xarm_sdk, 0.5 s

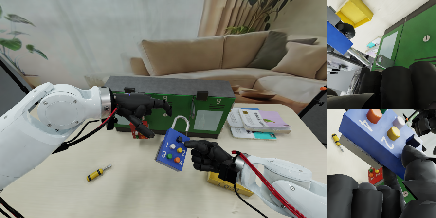R 393 -68 234, 40 79 47, -28 -38 88, 21, tips -3 -137 189, -3 -165 188, -20 -127 109, -5 -129 101, 11 -124 92. L 433 17 276, -41 -63 -66, 89 -43 -15, 93, tips -62 75 188, -55 183 194, -34 122 110, -15 126 105, -3 128 97. Camera 161 -12 613, 71 1 -70, 0 -100 -1
right.set_servo_cartesian([393.3, -68.0, 234.4, 62.2, 3.8, 150.9])
right.set_gripper_position(185)
right.move_thumb(-3.2, -137.0, 188.6)
right.move_index(-3.3, -165.4, 188.2)
right.move_middle(-19.8, -126.9, 109.2)
right.move_ring(-4.9, -128.9, 101.0)
right.move_little(11.0, -124.3, 92.3)
left.set_servo_cartesian([432.7, 17.4, 275.8, -166.9, 47.3, 74.2])
left.set_gripper_position(831)
left.move_thumb(-62.2, 75.4, 188.1)
left.move_index(-54.5, 182.9, 194.3)
left.move_middle(-33.5, 122.3, 109.9)
left.move_ring(-14.7, 126.0, 104.5)
left.move_little(-2.8, 128.1, 97.1)

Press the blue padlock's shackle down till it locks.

right.set_servo_cartesian([401.6, -67.4, 222.0, 75.2, 12.2, 155.6])
right.set_gripper_position(0)
right.move_thumb(-4.1, -137.6, 188.8)
right.move_index(-3.5, -165.8, 188.4)
left.set_servo_cartesian([466.5, 0.4, 264.0, -171.3, 26.9, 69.3])
left.set_gripper_position(850)
left.move_thumb(-61.9, 75.7, 188.2)
left.move_index(-54.2, 182.6, 194.3)
left.move_ring(-14.8, 126.0, 104.5)
